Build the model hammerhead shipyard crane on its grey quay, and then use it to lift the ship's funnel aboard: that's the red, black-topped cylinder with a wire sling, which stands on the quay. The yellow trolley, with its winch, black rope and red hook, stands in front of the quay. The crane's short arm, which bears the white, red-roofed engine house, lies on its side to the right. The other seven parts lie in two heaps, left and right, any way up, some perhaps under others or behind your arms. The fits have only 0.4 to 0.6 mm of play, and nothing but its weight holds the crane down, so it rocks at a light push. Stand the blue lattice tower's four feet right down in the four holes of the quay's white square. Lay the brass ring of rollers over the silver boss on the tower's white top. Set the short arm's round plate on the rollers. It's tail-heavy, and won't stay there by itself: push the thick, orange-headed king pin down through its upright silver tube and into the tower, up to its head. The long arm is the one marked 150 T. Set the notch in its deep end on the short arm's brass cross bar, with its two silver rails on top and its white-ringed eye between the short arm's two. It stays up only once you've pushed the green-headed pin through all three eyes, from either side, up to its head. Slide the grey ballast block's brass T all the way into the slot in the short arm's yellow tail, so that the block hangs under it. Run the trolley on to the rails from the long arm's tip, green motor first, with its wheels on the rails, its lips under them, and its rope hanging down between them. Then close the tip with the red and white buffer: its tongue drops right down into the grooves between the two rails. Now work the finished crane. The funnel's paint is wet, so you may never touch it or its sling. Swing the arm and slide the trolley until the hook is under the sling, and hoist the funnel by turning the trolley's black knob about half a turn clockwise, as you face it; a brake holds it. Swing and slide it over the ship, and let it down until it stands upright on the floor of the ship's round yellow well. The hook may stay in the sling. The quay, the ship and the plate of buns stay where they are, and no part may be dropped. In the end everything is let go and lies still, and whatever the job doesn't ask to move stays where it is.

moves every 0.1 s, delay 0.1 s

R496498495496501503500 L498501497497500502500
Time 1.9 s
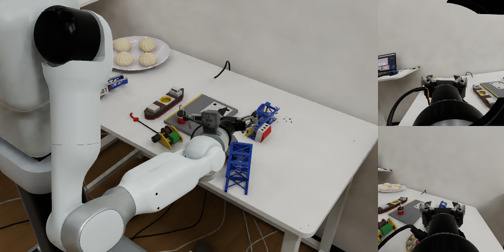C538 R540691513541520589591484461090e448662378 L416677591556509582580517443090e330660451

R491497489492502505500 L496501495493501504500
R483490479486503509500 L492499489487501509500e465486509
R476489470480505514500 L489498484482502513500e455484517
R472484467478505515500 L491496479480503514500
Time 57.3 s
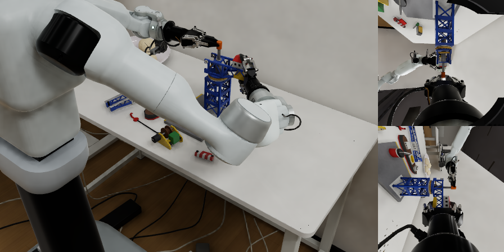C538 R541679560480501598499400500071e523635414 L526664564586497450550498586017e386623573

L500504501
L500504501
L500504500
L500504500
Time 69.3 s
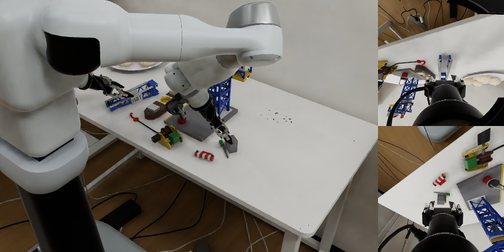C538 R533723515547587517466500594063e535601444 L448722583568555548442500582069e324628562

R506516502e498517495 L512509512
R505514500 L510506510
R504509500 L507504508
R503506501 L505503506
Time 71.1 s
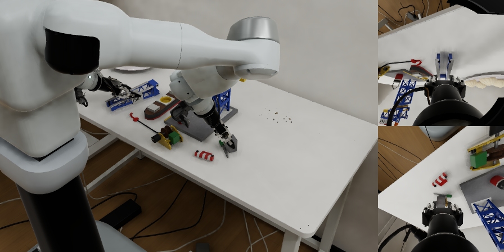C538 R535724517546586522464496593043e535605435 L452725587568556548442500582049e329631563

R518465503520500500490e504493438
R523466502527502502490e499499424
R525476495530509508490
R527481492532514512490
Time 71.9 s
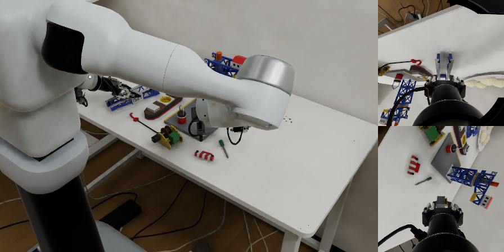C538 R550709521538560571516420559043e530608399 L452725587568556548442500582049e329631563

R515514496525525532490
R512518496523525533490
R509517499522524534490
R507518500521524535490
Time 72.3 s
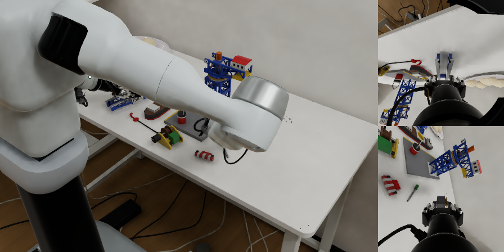C538 R553714521537554576564426521043e527614396 L452725587568556548442500582049e329631563

R507518500520525536490
R506519501520525537490e491524498
R505519502519523534490e490525498
R503522500517522533490
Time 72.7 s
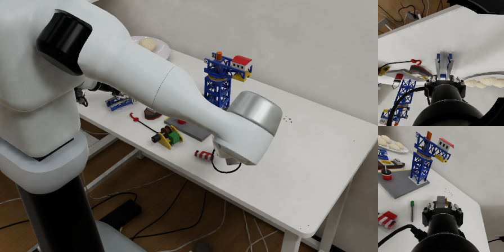C538 R556722521537550578593476471043e524622396 L452725587568556548442500582049e329631563

R500523500512516525490
R501520502508511517490
R501516502504505509490
R500513502502502502490
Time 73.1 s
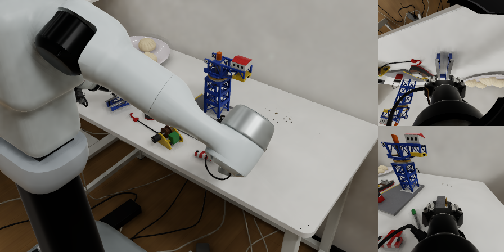C538 R556729521536551578591499458043e522628397 L452725587568556548442500582049e329631563

R501507502
R499504503
R500500502
R500500502
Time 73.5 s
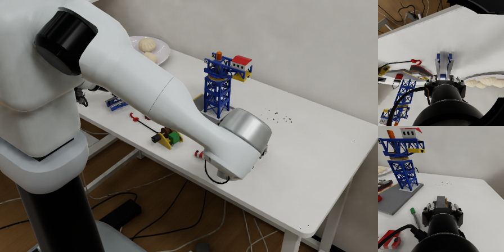C538 R557731521537550578590499457043e521630398 L453725587568556548442500582049e329631563

hold
hold
R499500501500500500514
R499500501500500500514
R499500501500499500512
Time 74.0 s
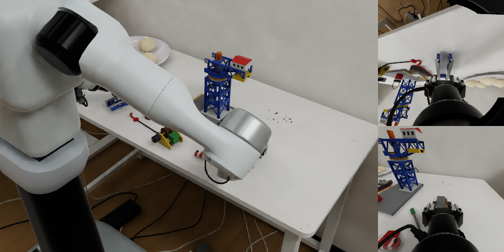C538 R556731521537550578590500457052e521630398 L452725587568556548442500582049e329631563

hold
hold
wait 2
R499497495
R497495491
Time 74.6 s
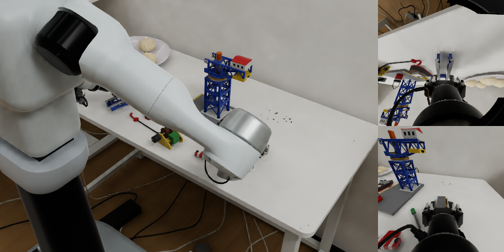C538 R556731521537550578591500458056e521629397 L453725587568556548442500582049e329631563

R491490483498500501500
R486486476496499501500
R482482476490495502500
R482480478484492503500
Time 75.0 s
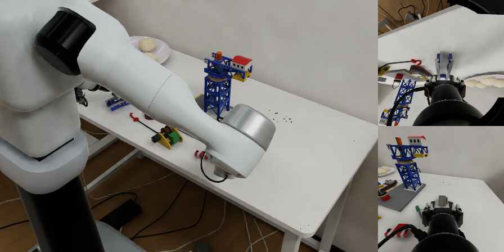C538 R550727513533557575592498461056e522621392 L453725587568556548442500582049e329631563

R483471489480488504490
R483468496477485505490
R483466506479481504483
R480470511480478504488
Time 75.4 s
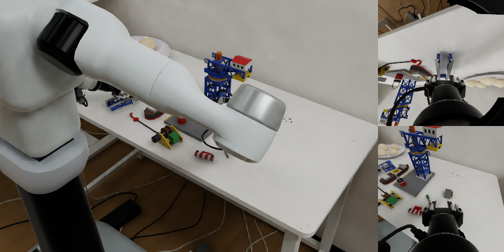C538 R539719507509585552599496489041e526611392 L453725587568556548442500582049e329631563

R476486514483475503482
R472498519488473503488
R478513513493480502492
R489518510498488500500
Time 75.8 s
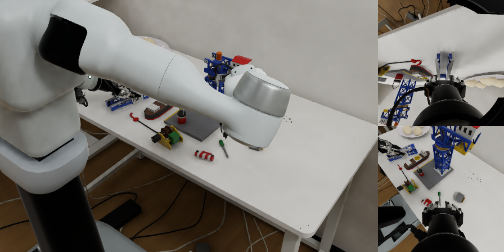C538 R530718511493592538598500519026e529611399 L453725587568556548442500582049e329631563

R495514503500495500500e504499511
R497506500e503496505
hold
R501498502
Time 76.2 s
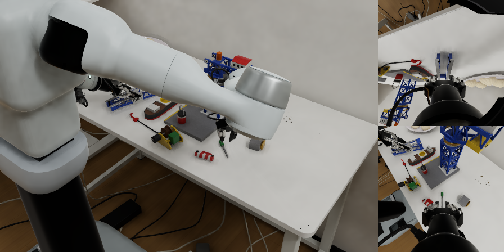C538 R529722512491592538597500523026e530612403 L453725587568556548442500582049e329631563

hold
hold
hold
R498510504
R497519508
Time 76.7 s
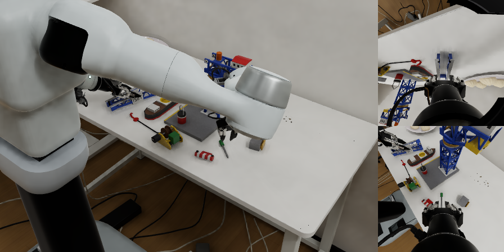C538 R530723513492592538597499523026e530613404 L453725587568556548442500582049e329631563

R494523508500499501500
R494522508
R496518506
R496514505501499500500e503501512
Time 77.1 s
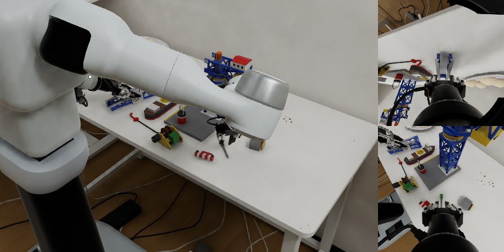C538 R528731516490592539597500524026e531616409 L453725587568556548442500582049e329631563

R497510504e503497510
R500506502
R501501504500500499474
R500501502500500500474
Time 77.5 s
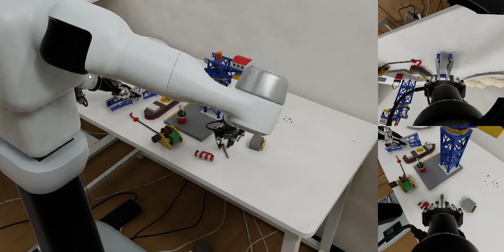C538 R528733517491592539597500524016e531616411 L453725587568556548442500582049e329631563

R499501500500500500484
R500500500500500500495
R500500500500500500495
R499500500500500500495
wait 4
R500496500
R500492500
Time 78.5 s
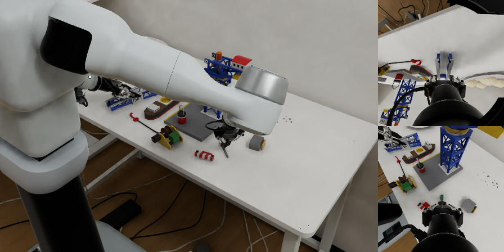C538 R527733517490592539597500524005e531615411 L453725587568556548442500582049e329631563

R505482497499494500495
R509475494499489499495
R520475490500481497495
R522479484500474498495
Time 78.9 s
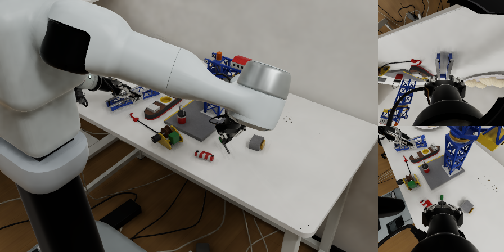C538 R529725513482592535589500546005e532611411 L453725587568556548442500582049e329631563

R529491479499468498495
R532499479500464498495
R528510481500468499495
R523515485501474500495
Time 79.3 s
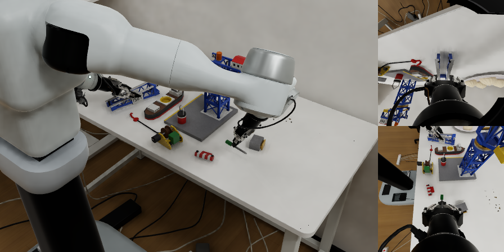C538 R539725504468592523557499582005e534609416 L453725587568556548442500582049e329631563

R515519490501483500495
R511520493500490500495
R503517496499495500495
R501514498
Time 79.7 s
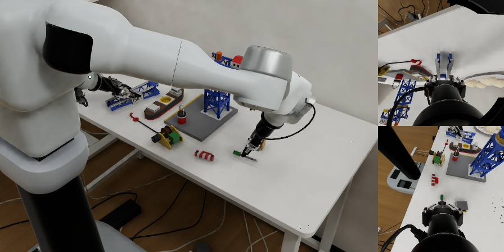C538 R542732502465592519545499589006e534611422 L453725587568556548442500582049e329631563

R500508500
R500505499
R501502500
hold
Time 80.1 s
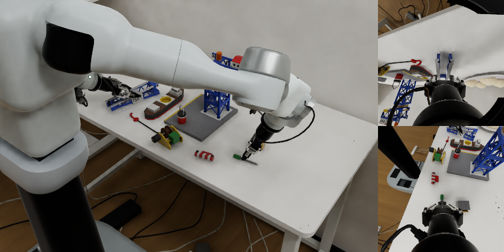C538 R542733502465592519545499589006e534612423 L453725587568556548442500582049e329631563

hold
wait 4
R500500500500500500515
R500500500500500500515
R500500500500500500512
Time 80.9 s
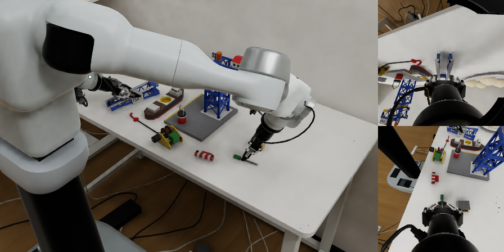C538 R542733502465592519545499589017e534612423 L453725587568556548442500582049e329631563

hold
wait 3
R502496499
R504491498
R509480500500505499500
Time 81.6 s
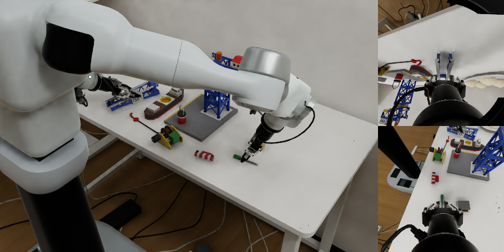C538 R542733501465592518545499589019e534611422 L453725587568556548442500582049e329631563

R513473504500511498500
R515471512501522498500
R516473517501531497500
R513476519502537498507
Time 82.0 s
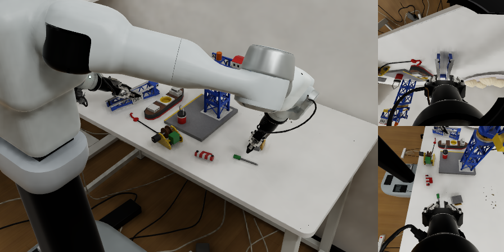C538 R549722507478593529575497566020e534608414 L453725587568556548442500582049e329631563

R511478522503541499507
R507482519502543502508e494507477
R503485517502544504505e493512482
R500488516503545506506
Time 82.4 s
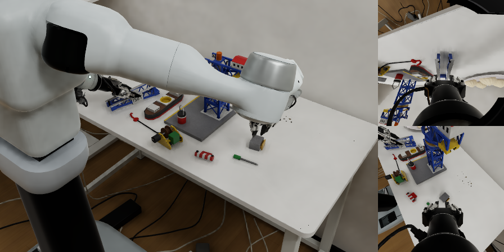C538 R554716514498592539599497514028e533607408 L453725587568556548442500582049e329631563

R496490515502544508500
R492493510500546509500
R490492509499550510500
R480498502498552511500e502507513
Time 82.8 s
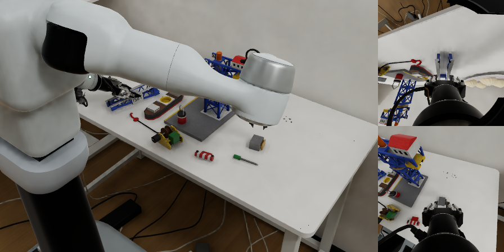C538 R554712520515591538585508448032e532609409 L453725587568556548442500582049e329631563

R473506495497554513500e501510516
R470510487495553512500
R470510487494548510500
R472511489494543507500
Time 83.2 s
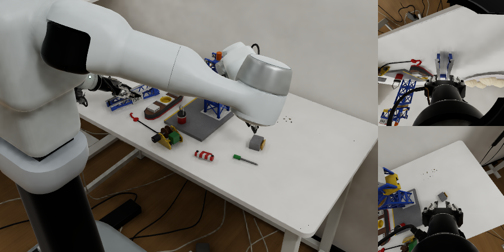C538 R547715514523595519532511406032e532614415 L453725587568556548442500582049e329631563

R475510490494542504500
R474512488494540502500e493527527
R473513487493539500500e492527527
R477512490495528500500
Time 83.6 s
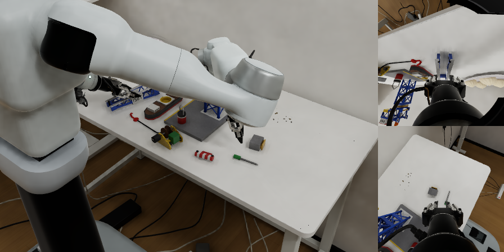C538 R538720507525596492466501406032e531622425 L453725587568556548442500582049e329631563

R483508496497517499500
R494503498499509499500
R497501501
hold
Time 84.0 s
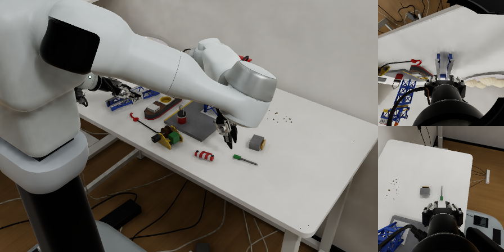C538 R535722506525596487456499410032e529625429 L453725587568556548442500582049e329631563

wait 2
R503509499
R506519498
R506523496499500499500
R505521497
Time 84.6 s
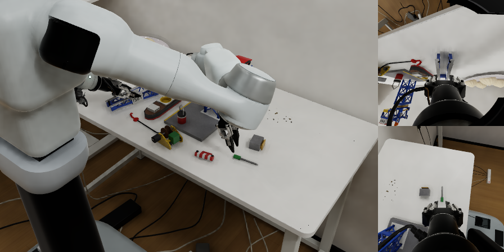C538 R537727505526596487455500411032e529627429 L453725587568556548442500582049e329631563

R503517498
R503514497
R502510498
R501507499
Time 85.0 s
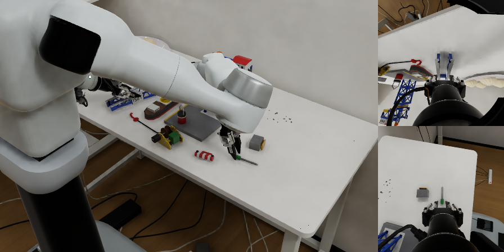C538 R539732504526596487455500411032e528629430 L453725587568556548442500582049e329631563

R500503500500500500468
R499501500500500500468
R499501501500499500479
R499501501500499500488
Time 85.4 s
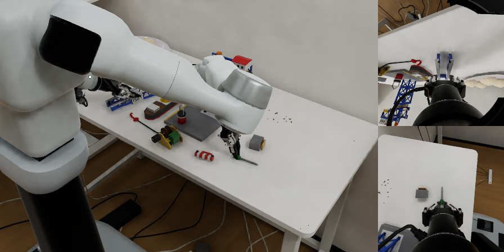C538 R539733504526596487455500411012e527630430 L453725587568556548442500582049e329631563

R499501501500500500488
R500500500500500500488
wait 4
R500495500 L500494500
R500490500 L500489500
R497474504501495501490 L506473501500504501490
R495461509502490502490 L511461501500509503490
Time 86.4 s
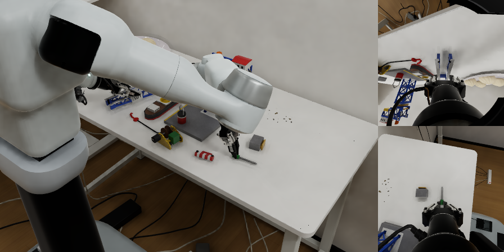C538 R536728505525596488460499408012e529627428 L453720587568558544446499584049e327626565

R490451517505481504490 L522449504500517504490
R485448522506474505490 L528446504499524506490
R481448526508467504490 L532447509500528506490
R478449529510462503490 L535451512500531505490
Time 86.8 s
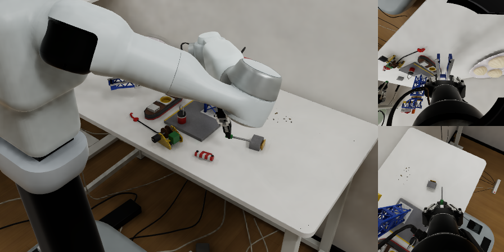C538 R528709514519598506503506400013e531619422 L463701586574566515482499598049e330616570

R475454529512460501490 L536460514500533504490e529486517
R475457530513459500490 L538464515500533502490e542490519
R473461530513460497490 L543470511499531500490
R474460532514462494490 L548471508499531498490
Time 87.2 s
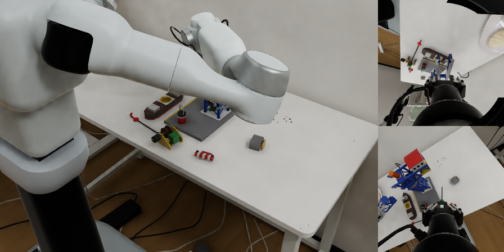C538 R516695525509595529553520418013e533613417 L477689586571567480526501597049e343611576

R469460534514464493490 L546478501499526498490
R469460535514467492490e501497502 L544482501500520498490
R477468528510477494490e501498505 L534489497500513499490
R484477519507487496490 L527494496500507499490
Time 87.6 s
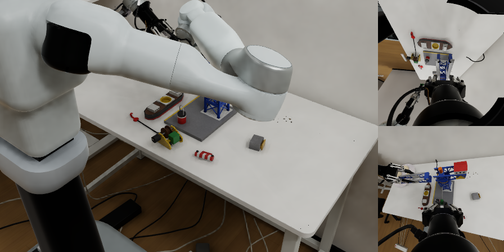C538 R504682538499588547585525455013e533611416 L495681583563564457556501583049e366609580

R493487511504494497490 L513499498
R498494504 L506501498
R502496502e502491501
R502497501e502491501
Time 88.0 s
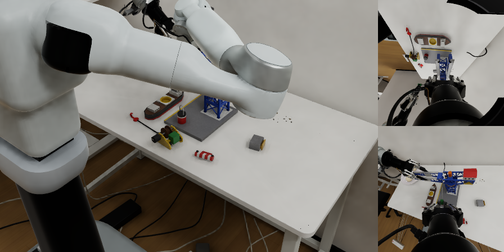C538 R501679540498587550588525460013e534610418 L498680583562564455558501582049e373609579

R503496501
R502497501
hold
hold
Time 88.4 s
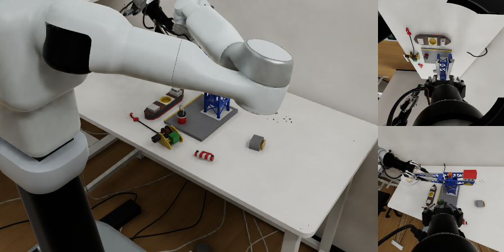C538 R502678540499587550588524460013e534609418 L498681583562564455558501582049e373609579

hold
hold
hold
hold
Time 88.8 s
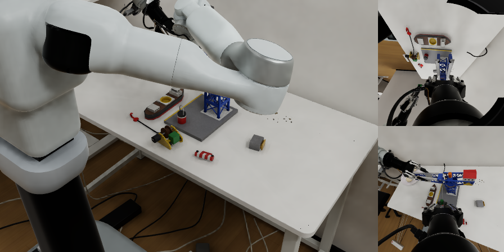C538 R502678540499587550588524460013e534609418 L499681583563564456557500582049e373609579

hold
L502500499
L504500497500499499490
L505500496
L504500494
L503499496
L504499496
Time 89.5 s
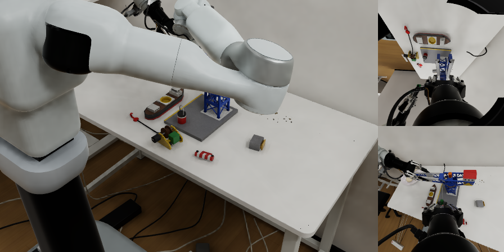C538 R502678540499587550588524460013e534609418 L500681582563564456557500582049e374609579

L504499496
L504499496
L502499498
L502499498
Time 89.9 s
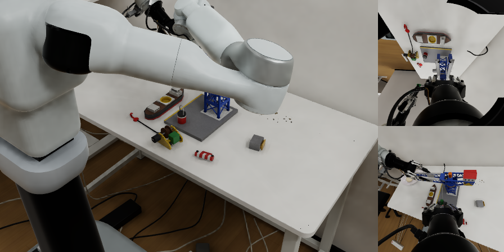C538 R502678540499587550588524460013e534609418 L501681581563564456557500582049e374609579

hold
hold
hold
hold
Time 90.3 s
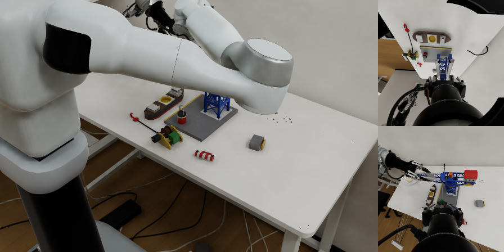C538 R502678540499587550588524460013e534609418 L501680581563564456557500582049e374609579

hold
L498500501
L496500502
L497500502500501499490
L499500502501502499490
L501500501
hold
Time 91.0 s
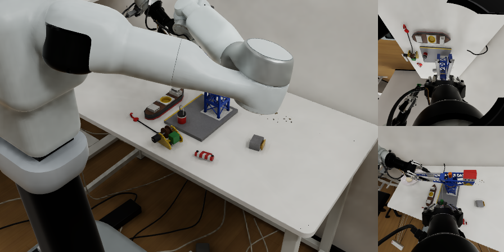C538 R502678540499587550588524460013e534609418 L501680581563563456558499582049e374609579

L502500499
L502500499
hold
hold
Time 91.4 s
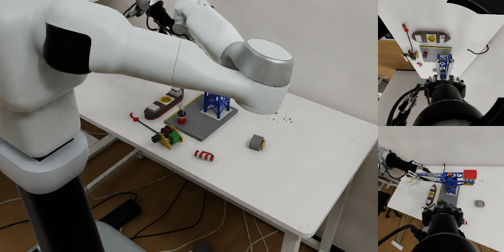C538 R502678540499587550588524460013e534609418 L502680580563563456558499581049e376609579

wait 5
L501500500
L503499498500500502490
L502499498
L501499499
hold
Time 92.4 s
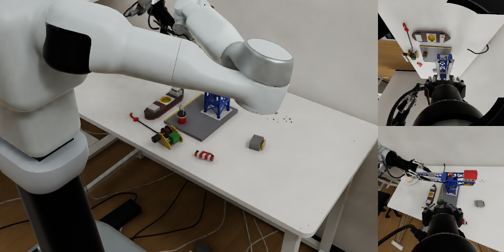C538 R502678540499587550588524460013e534609420 L503680580562565456558500581049e377609579

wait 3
R499503507496508503490
R497507514493515506490
R496504520495510505490
R498502518498505503490
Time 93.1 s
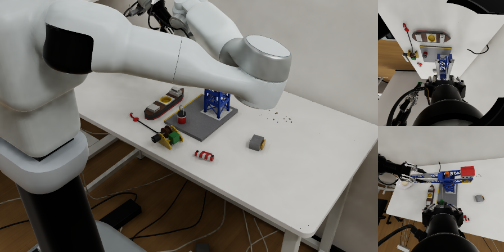C538 R501680544500590544580526446013e534610425 L503680580562565456558500581049e377609579

R504500513
R504499509e501494509
R503499505e501493506
R502499502
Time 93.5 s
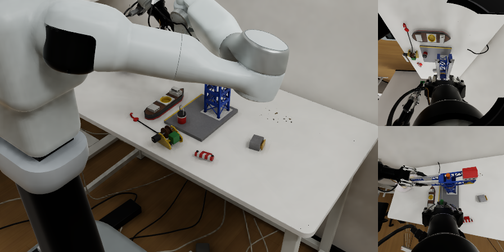C538 R503680547500590544579527444013e535610430 L503680580562565456558500581049e377609579

hold
hold
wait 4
R502501503500500500508
R504501506
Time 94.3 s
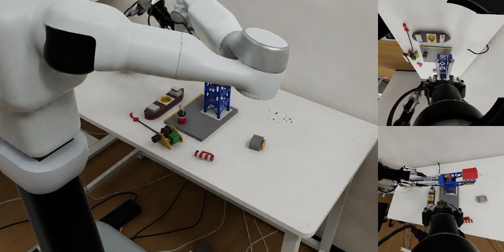C538 R503680548500590544578527444013e535609431 L503680580562565456558500581049e377609579

R504500506
R503500506
R503500505
R503500504e501492505
